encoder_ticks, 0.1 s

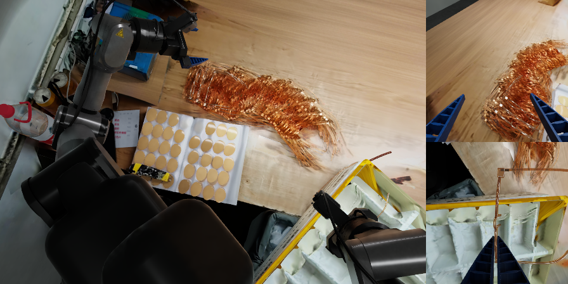R joints -99 -84 77 -120 84 -80 56, 370 -228 344, 19 1 -98, 98 10 19, 4. L joints -6 37 36 -100 -110 -76 -50, 438 418 259, 75 -30 -59, -38 -92 -1, 101. Camera 146 0 1135, 14 17 -97, 77 -64 0
922,1087,2925,685,3002,1141,2680,4,1977,2466,2457,906,799,1179,1483,101

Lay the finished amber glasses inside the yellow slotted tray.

970,981,2935,717,3007,1191,2513,0,1977,2466,2457,906,799,1179,1483,101
